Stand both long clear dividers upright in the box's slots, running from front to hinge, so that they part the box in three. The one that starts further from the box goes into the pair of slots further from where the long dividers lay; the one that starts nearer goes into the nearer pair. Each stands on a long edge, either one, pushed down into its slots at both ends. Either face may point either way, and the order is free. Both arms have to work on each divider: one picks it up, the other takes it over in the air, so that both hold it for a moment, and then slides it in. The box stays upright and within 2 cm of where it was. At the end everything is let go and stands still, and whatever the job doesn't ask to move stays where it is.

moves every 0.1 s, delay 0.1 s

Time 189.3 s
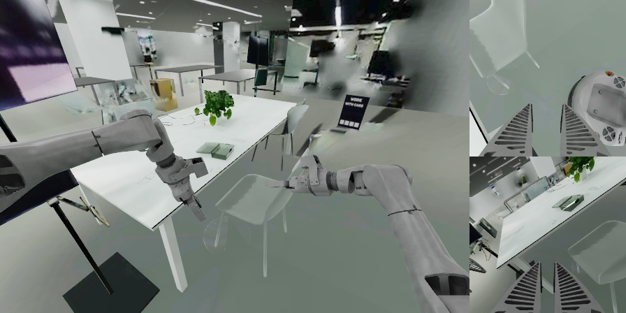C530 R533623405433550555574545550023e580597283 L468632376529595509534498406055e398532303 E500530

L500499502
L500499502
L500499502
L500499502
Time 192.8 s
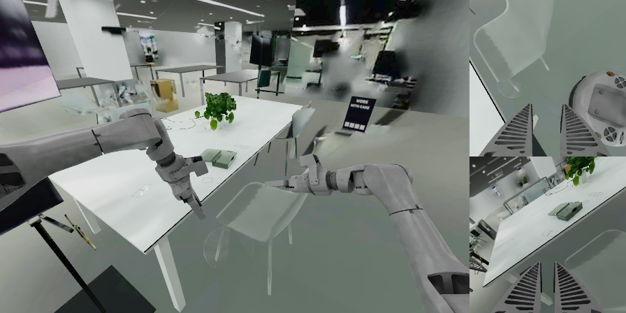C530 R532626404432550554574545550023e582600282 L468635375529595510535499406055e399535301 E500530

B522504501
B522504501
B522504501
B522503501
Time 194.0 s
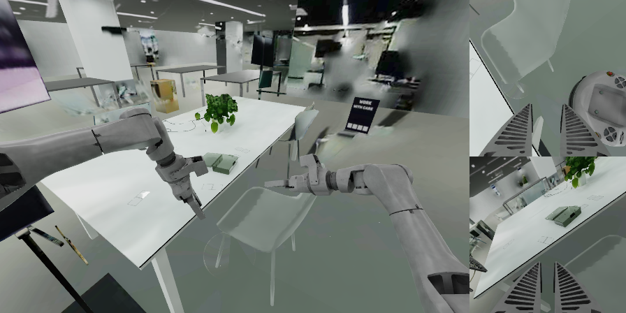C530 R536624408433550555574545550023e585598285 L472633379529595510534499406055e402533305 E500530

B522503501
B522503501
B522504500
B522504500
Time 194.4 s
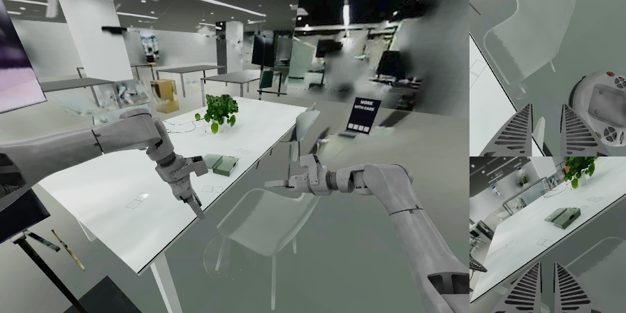C530 R532622406433550555574545549023e580596283 L467631378529595510533499406055e397531304 E500530

B522504501
B521504501
B521503501
B521503501
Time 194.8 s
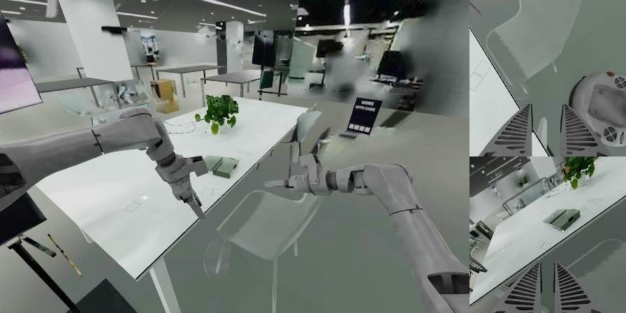C530 R536621404433550556575545549023e583595280 L471630376529595509533499406055e401530303 E500530

B522503501
B522504501
B522504501
B522504501
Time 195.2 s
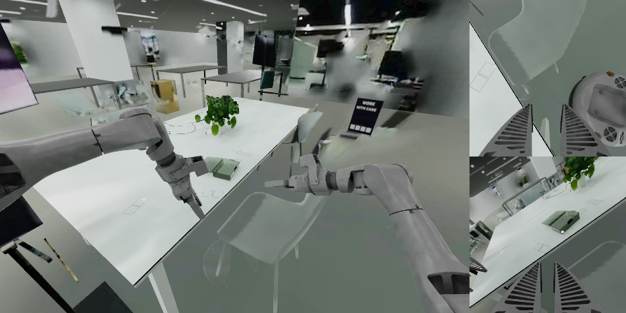C530 R532622404432550554574545551023e582596282 L468631375529595510535499406055e399531301 E500530

B522504501
B522503501
B522503501
B522503500
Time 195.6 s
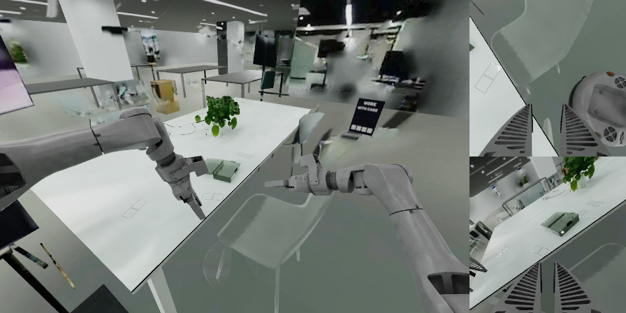C530 R534620407432550554574545550023e584594285 L470629378529595510535499406055e401529304 E500530

B521503500
B521504501
B521504501
B522504501
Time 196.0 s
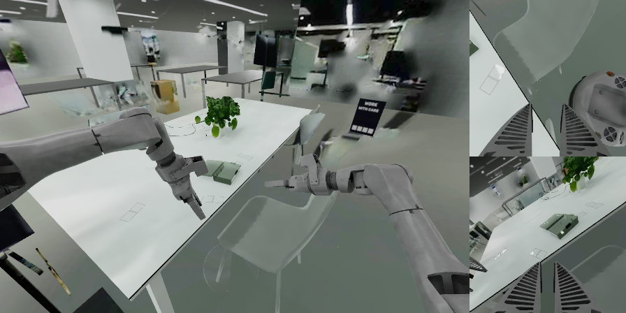C531 R533625404433550555574545550023e581599282 L468634376529595510534499406055e398534303 E500530

B522504501
B522503501
B522503501
B522503501
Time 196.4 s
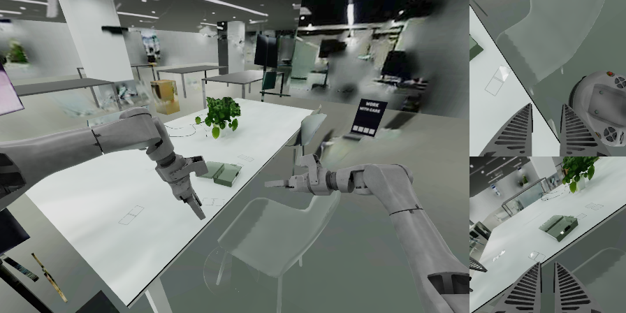C530 R531622406433550555574545550023e580596284 L467631377529595510534499406055e397531303 E500530

B522504500
B522504501
B522504501
B522504501
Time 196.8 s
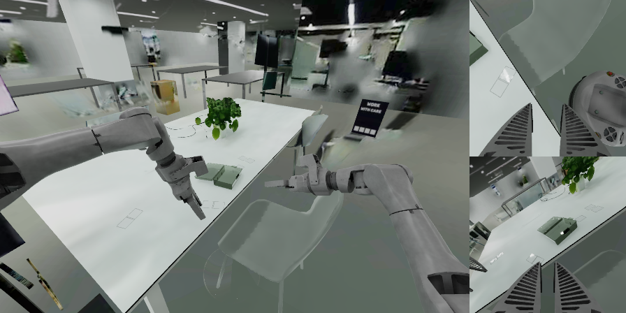C530 R534624404433550555574545550023e583598282 L469633376529595510534499406055e400533302 E500530

B521503501
B521503501
B521503501
B522504501
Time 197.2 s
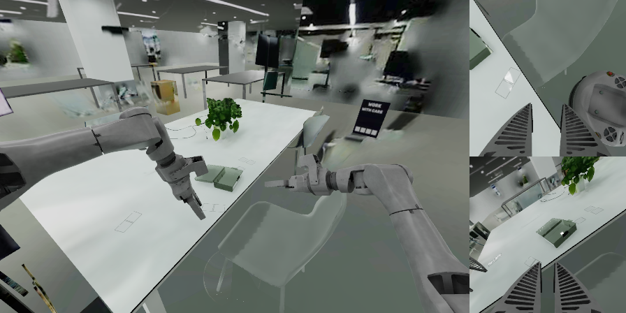C530 R537619408433550555574545550023e585593286 L472628380529595510534499406055e402528306 E500530

B522504501
B522504500
B522504500
B522503501
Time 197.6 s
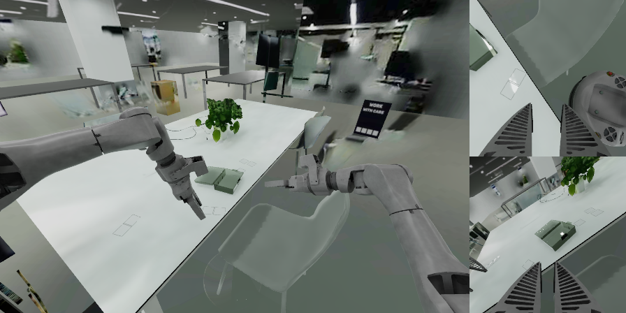C530 R534623408433550555574545550023e583597285 L469632379529595510534499406055e400532305 E500530

B522503501
B522503501
B522503501
B522504501
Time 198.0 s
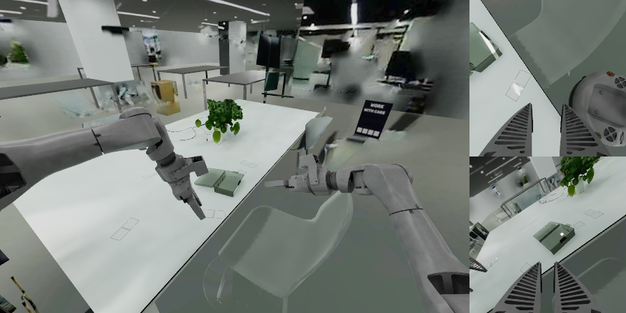C530 R534623406432550555574545550023e583597284 L469632377529595510535499406055e400532303 E500530

B521504501
B521504501
B521504501
B522503501
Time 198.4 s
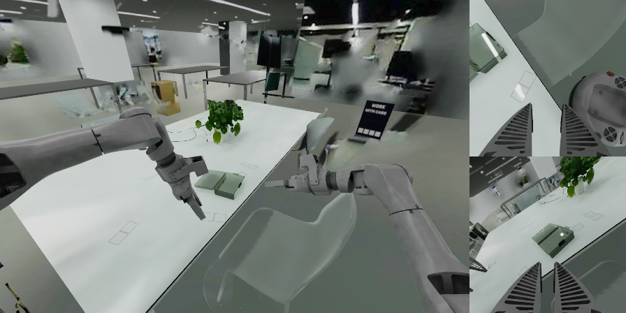C530 R533625405433550555574545550023e582598283 L469634377529595510534499406055e399533303 E500530

B522503501
B522503500
B522504500
B522504501
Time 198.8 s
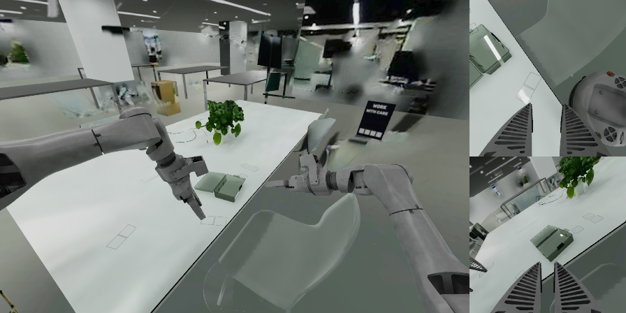C530 R532623407433550555574545549023e580597284 L467632379529595510533499406055e397532305 E500530

B522504501
B522504501
B522503501
B522503501
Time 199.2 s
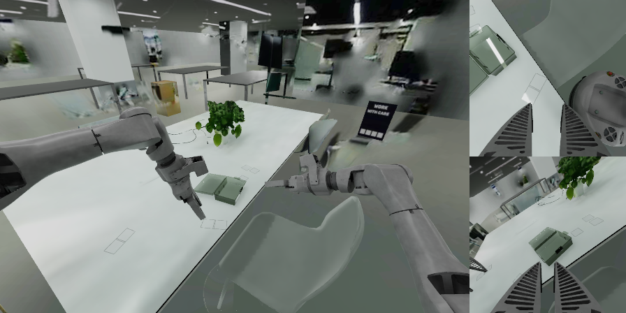C531 R535625403433550555574545550023e583599280 L470634374529595510534499406055e400534301 E500530

B522503501
B521503501
B521504501
B521504501
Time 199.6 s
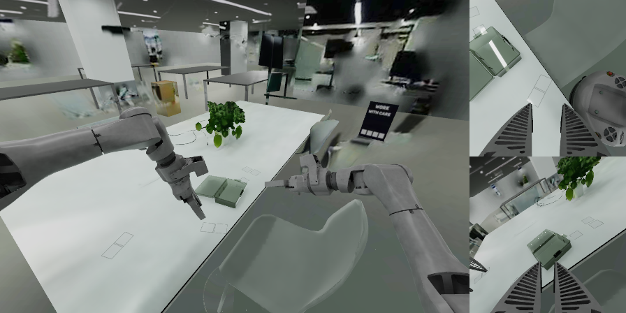C530 R533623406433550555574545550023e582597284 L468632377529595510534499406055e399532304 E500530

B522504501
B522504501
B522503501
B522503500
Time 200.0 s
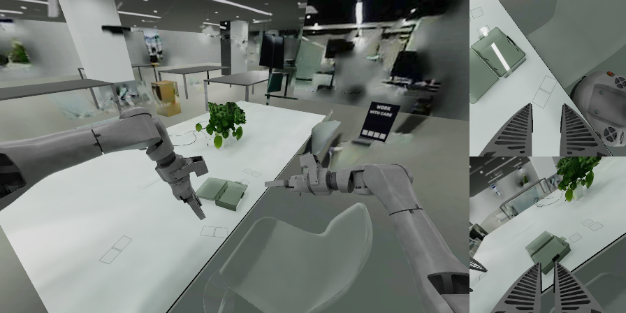C530 R533624404433550555574545550023e582597282 L469632375529595510534499406055e399532301 E500530

B522503500
B522503501
B522504501
B517503501
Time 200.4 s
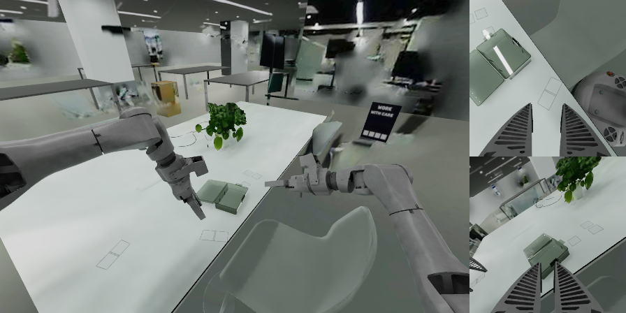C530 R537618406433550555574545550023e585592283 L472627378529595510534499406055e402526304 E500530

B512503500
B507503500
hold
hold
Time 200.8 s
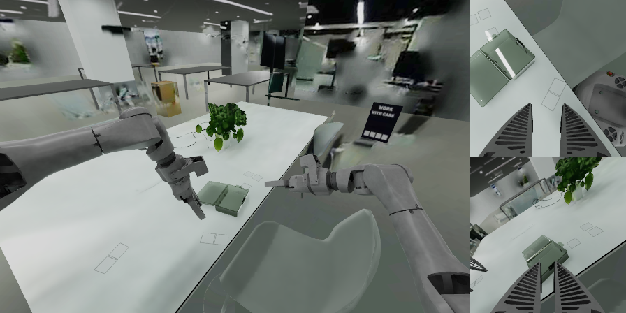C530 R536623404433550555574545550023e585597282 L471632375529595510534499406055e402532301 E500530

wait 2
L505505499500502501500e504501504
L519519497498506502500e517503515
L533535494497512505500e535504527
L542544492497517509500e551504534
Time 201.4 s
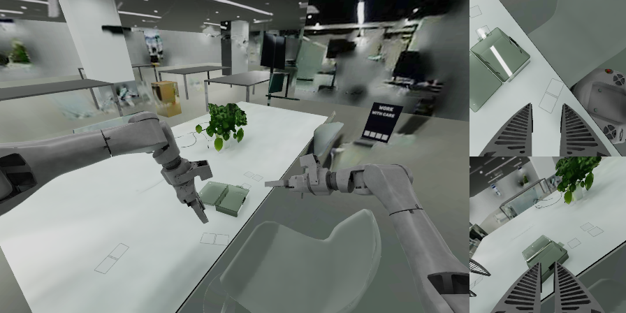C530 R535623403433550555574545550023e583597280 L474638373527596506528498404055e405532305 E500530

L542545493498521512500e563502535
L535542495499522513500e567500529
L525533500502521514500e564498521
L516522505503517512500e553497513
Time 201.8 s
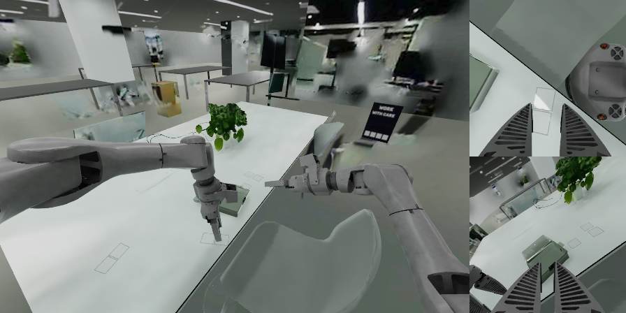C530 R535623403433550555574545550023e583597280 L486657369510599497501497400055e427534317 E500530

L510511506502511508500e535497507
L505503505501505503500e515498503
L502500501
hold
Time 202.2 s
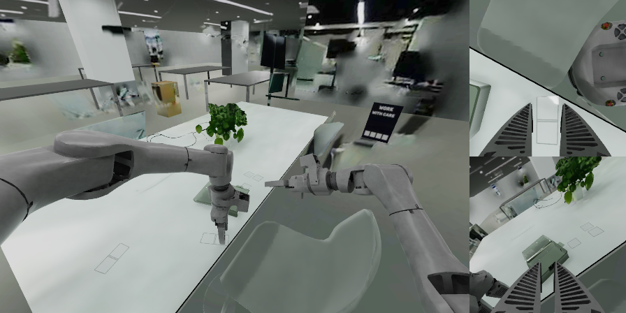C530 R535623403433550555574545550023e583597280 L490662371500600499488499401055e440533320 E500530

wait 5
L499501500
L499502500
L499503499
L499504499
L500505499
L500506498
L500506499
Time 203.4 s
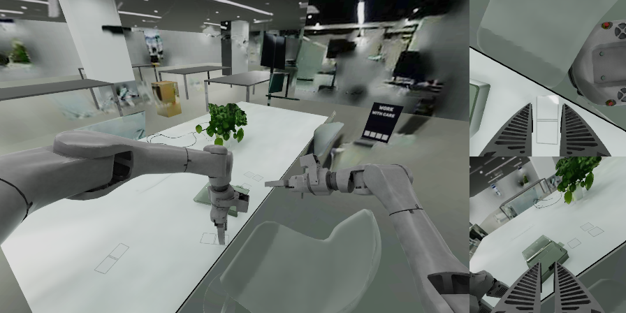C530 R535623403433550555574545550023e583597280 L490662371500600499488499401055e440533320 E500530

L500505499
L500504499
L500504499
L500505499
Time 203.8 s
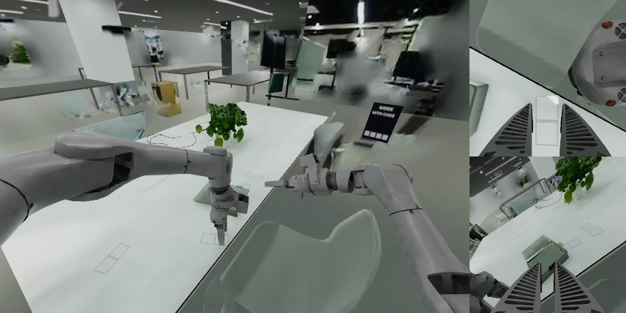C530 R535623403433550555574545550023e583597280 L489663371500600499488499401055e440534320 E500530

L500506499
L500505500
L501505500e504499501
L501505500e504499501
